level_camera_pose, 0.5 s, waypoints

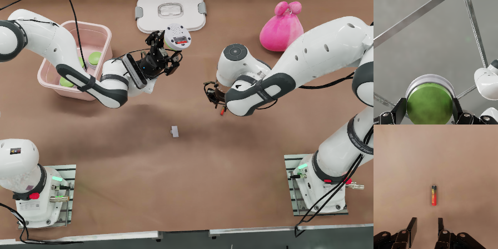R 129 1108 540, -3 100 -3, 94 2 -35, 31. L -49 776 602, 51 -86 0, 52 31 -80, 67. Camera 1195, -1 92 39, 100 1 0
R532777385497600497594502465031 L488694400551414500552531420067

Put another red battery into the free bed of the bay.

R534784386500600500594500466031 L486696404550414503549525417027
